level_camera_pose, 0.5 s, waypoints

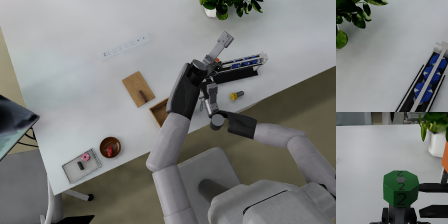R 173 1037 419, -23 16 96, 97 0 23, 25. L 222 903 436, 47 71 52, 74 0 -67, 23. Camera 1120, 0 98 22, 100 0 0
R543759355477516596597500523025 L555726359547571552574500433023

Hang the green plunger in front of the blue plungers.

R547759356477517596597500524012 L555726359547570553575500434009
